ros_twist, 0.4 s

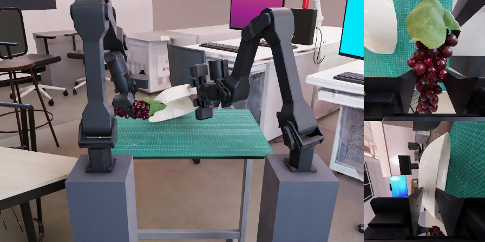R 412 16 163, 82 53 -23, -19 -12 -97, 23. L 308 209 128, 12 -24 -96, -99 0 -12, 41. Camera -744 51 509, 93 0 -37, 0 -100 0

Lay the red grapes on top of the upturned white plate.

right_twist: {linear: {x: -0.001, y: 0.000, z: 0.002}, angular: {x: 0.00, y: 0.01, z: 0.00}}
right_gripper: {position: 0.063}
left_twist: {linear: {x: 0.000, y: 0.000, z: 0.000}, angular: {x: 0.00, y: 0.00, z: 0.00}}
left_gripper: {position: 0.032}
